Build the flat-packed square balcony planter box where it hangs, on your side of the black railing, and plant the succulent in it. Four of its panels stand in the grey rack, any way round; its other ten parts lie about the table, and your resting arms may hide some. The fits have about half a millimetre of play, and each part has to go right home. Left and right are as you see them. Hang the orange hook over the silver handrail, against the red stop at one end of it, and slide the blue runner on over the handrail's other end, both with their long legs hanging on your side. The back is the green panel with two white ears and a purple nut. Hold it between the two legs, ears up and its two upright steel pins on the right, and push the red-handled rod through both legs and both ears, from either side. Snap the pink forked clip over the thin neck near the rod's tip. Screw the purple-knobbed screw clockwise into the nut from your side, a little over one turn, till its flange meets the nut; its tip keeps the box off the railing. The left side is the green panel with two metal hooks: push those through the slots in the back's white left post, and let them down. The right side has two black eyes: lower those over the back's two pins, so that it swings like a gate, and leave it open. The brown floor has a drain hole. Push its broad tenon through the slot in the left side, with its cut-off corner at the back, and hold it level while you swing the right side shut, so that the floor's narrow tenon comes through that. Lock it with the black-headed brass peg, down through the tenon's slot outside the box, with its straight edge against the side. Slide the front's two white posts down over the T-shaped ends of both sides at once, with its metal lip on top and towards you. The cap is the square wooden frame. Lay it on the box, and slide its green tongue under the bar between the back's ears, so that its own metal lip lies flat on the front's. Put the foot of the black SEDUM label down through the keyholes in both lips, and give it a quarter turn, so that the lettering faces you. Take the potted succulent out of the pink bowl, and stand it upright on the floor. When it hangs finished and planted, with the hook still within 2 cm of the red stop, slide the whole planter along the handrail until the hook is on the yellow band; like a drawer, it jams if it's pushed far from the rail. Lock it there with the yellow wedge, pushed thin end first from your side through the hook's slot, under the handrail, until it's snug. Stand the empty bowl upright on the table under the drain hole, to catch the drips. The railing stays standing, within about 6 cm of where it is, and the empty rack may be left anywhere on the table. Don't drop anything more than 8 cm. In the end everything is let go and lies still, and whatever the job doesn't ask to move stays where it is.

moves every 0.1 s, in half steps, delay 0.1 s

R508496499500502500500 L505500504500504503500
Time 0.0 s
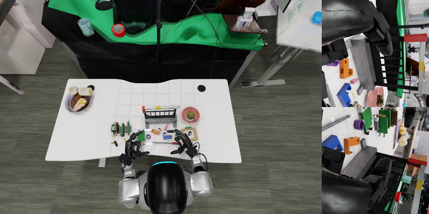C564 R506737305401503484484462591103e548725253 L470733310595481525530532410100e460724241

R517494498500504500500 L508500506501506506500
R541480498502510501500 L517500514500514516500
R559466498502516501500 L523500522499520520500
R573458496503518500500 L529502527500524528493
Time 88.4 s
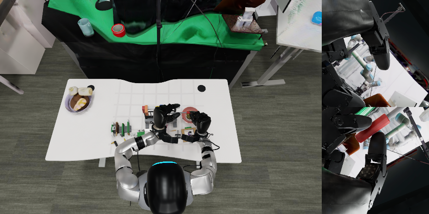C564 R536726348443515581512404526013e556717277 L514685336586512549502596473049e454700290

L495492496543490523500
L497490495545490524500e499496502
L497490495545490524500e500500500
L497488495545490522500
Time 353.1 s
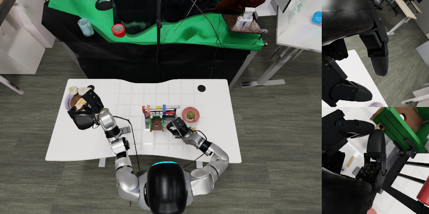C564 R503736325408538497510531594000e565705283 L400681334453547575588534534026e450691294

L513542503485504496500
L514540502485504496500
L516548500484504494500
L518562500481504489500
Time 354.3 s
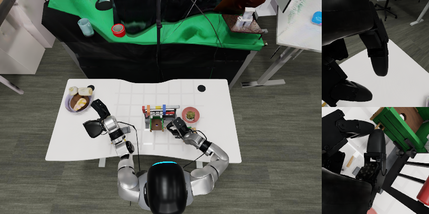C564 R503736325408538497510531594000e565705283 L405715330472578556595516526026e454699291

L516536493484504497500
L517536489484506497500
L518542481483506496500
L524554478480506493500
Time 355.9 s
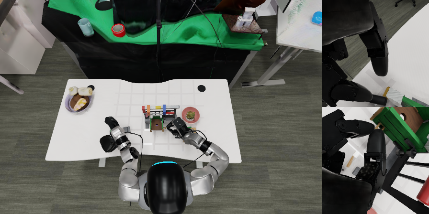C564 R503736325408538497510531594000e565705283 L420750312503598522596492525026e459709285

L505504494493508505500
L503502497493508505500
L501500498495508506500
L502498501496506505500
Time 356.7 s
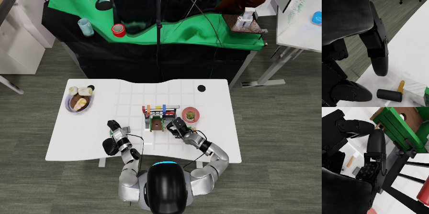C564 R503736325408538497510531594000e565705283 L424755308509598515596487526026e460710284

L492490506499508510500e509498505
L491488511499508510500e508496506
L489486509499508510500
L491486511501506508500
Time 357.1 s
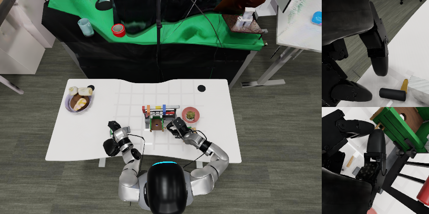C564 R503736325408538497510531594000e565705283 L424756307509599514596488525026e461711284

L494488510501506508500
L495494506
L496494505
L499496504
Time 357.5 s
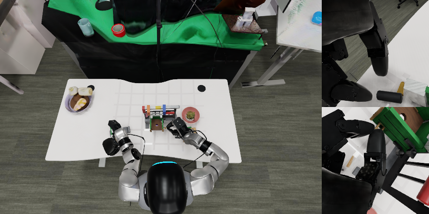C564 R503736325408538497510531594000e565705283 L423754308506599514597491523026e461710284

hold
hold
hold
hold
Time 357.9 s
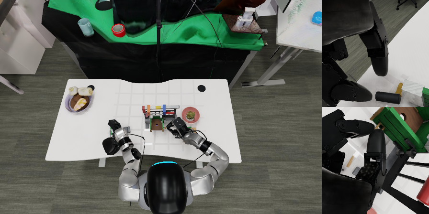C564 R503736325408538497510531594000e565705283 L423754309505599514597492523026e461710285

L502512501
L503520503503500500500
L503526503503500500496
L500524503
L503526500
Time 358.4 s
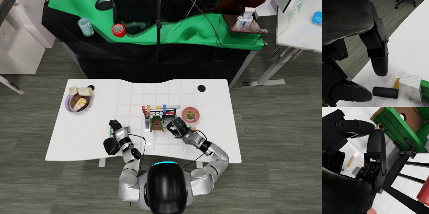C564 R503736325408538497510531594000e565705283 L423757310505599515597491522026e461710285

L502520501
L502514501
L502512501
L499514502
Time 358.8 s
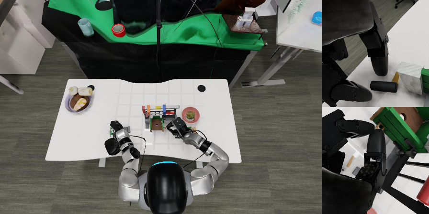C564 R503736325408538497510531594000e565705283 L424760310505599515597491522026e460709285

L499514502
L500512500
L503508500501500498476
L501504498501500498476
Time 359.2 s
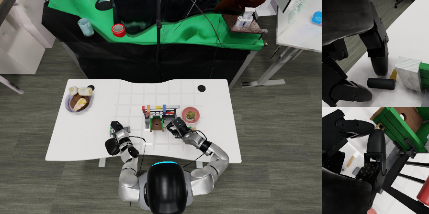C564 R503736325408538497510531594000e565705283 L424762310505599515597492521022e458709286

L501502498501498498484
L501502498501498498490
L500502497498498499492
L500502497498498499492
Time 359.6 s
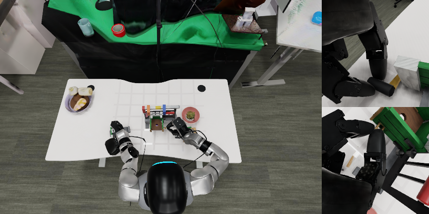C564 R503736325408538497510531594000e565705283 L424762310505599516597491521012e458709286

L501502498498500499492
hold
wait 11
R510502498 L500492500
R521502497 L500482500
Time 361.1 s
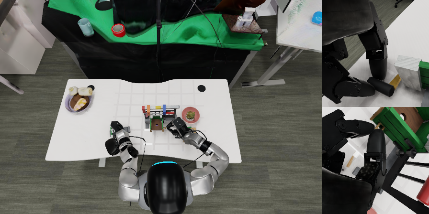C564 R503736325408538497510531594000e566705283 L424762310506599515597491521012e458708286

R539506488494498498500 L493464496502498504492
R548504480488494498500 L485454490499498507492
R538504477476488498500 L463456482499498517492
R522502477466486500500 L444462477496496523492
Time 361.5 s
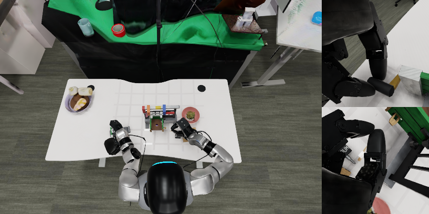C564 R510737323409540494510535593000e569702281 L423757310506599516597491522012e460710284

R512500486463488498500 L429470469496496530492
R518498497464494493500 L420470465496496536492
R517496501470498493500 L432476469496498533492
R521486510469502490500 L432470472497498534492
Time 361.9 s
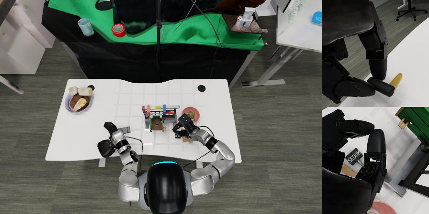C564 R512735322410539480504552585000e570697284 L413753305491599514597506524012e458712282

R524474515469504487500 L429466469496498536492
R523470516472506487500 L430466468495500535492
R518462513470502486500 L433460468493502536492
R513448513469500484500 L433454468494502539492
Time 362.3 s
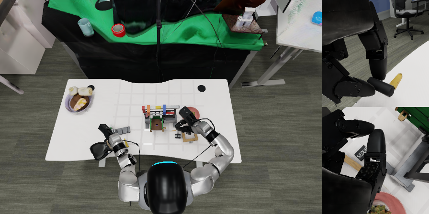C564 R516730325413542476509563577000e567692290 L403748300474596511594523524012e454714278

R511452512473500485500 L442458473495502535492
R506466502476496485500 L442452473495504535492
R497472497479492485500 L439448470492506538492
R497478500484492484500 L449452473493504533492e491508480
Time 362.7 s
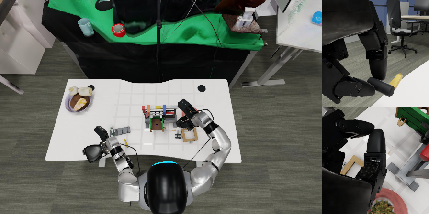C564 R516721327417545467512572568000e563685296 L394742295458590509589540521012e451716274

R502488501489496488500 L452448476492506535492e492508478
R504492501492496491500 L449440470491508539492
R503494503495498493500e491468508 L457450474492506532492
R503496503e495472503 L463444482490510534492
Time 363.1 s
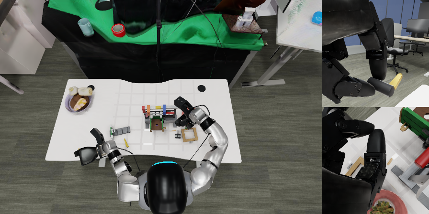C564 R515719327422548460513575564000e559681299 L387734292442581507581556514012e449717270

L463440482488512537492
L460426479485516542492
R501496506 L466424487485518542492
R502496507 L474426491484520541492
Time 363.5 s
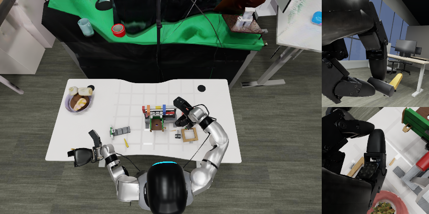C564 R515719326423548458514576563000e558678299 L382726290429570507570571503012e445717264

R501496506 L478428495482522540492
R500498503e500482500 L486430498481524539492
Re500482500 L490432502480526536492
L499438507479526535492
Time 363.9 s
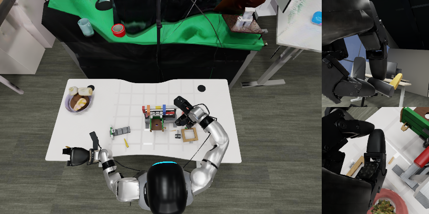C564 R515718327423549460514576564000e558677299 L379716290418555512554583485012e441717257

R501504498 L504442508480528533492
L511450512477528530492
L514452512477528528492
L520458514477530525492
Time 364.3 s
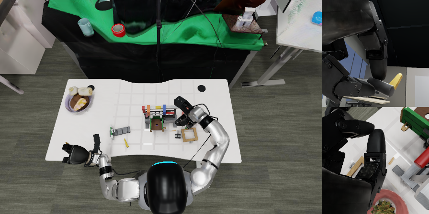C564 R515718327422548459514576563000e558676299 L381709294413544521535587465012e437715249

L521464515476530522492
L526470516475530521492
L528474516475530518492
Re500486500 L534480515473530514492
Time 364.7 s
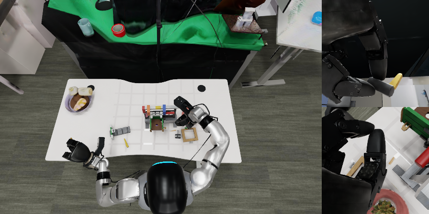C564 R515718327422548459514576563000e558675299 L386705298414540532518582445012e434711242

Re498486499 L536482517474532509492
L538482516474532507492
R500506497 L538484516475530502492
L541476519477532499492
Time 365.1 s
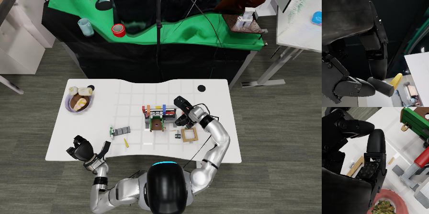C564 R515718327422548460514576564000e558674299 L393706302421545541503570429012e430705237

L545470522480532496492
L550456524483534496492
L552444528487532497492
L537450521494522501492
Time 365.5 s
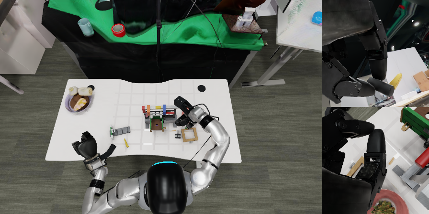C564 R515719327422548460514576563000e558674299 L402703307433556549489558419012e427697234

L537450521498522506492
L536454517498520509492
L539450519498522512492
L524458512502514507492
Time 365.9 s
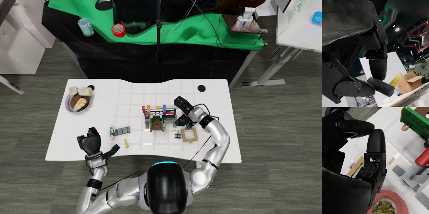C564 R515719327422548460514576563000e558674299 L410699311440559555476553418012e424691234

L518464510502512510492
L516468508502510510492
L518470510501510511492
L515470507502508510492
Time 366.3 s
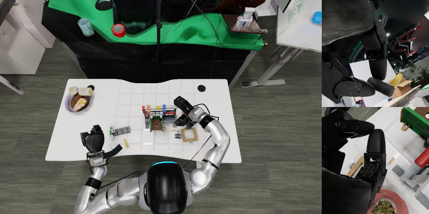C564 R515718327422548460514576563000e558674299 L415696313444559558468550419012e423688235

L512470505504506511492
L510470506505506509492
L509470505505506509492
L509472505505506509492
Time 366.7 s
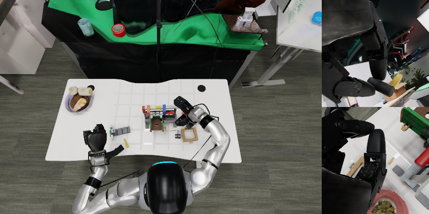C564 R515718327422548460514576563000e558674299 L419695314446559560463547420012e423687236

L506472505505504509492
L500474503506502508492
L496476502506500508492
L494478501508500506492
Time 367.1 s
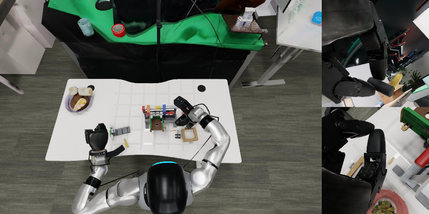C564 R515718327422548460514576563000e558674299 L420695315446559561460546421012e423686236

L494476501508498506492
L494476501508498506492
L496480499506498505492
L496488499
